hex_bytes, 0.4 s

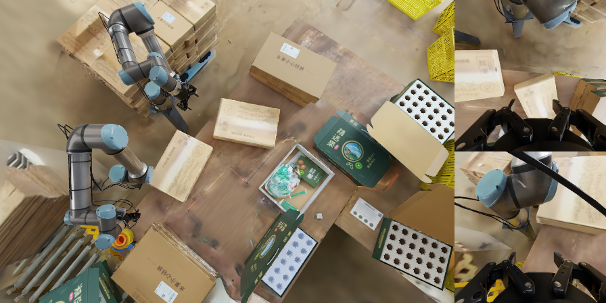R -612 1198 -176, -11 94 34, 97 18 -18, 87. L -202 1041 475, 38 92 -2, 47 -18 86, 87. Camera 1547, 0 99 16, 100 0 0

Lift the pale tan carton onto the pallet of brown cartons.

6072A06FE7077ABC1701893624F9335987C0B0A011
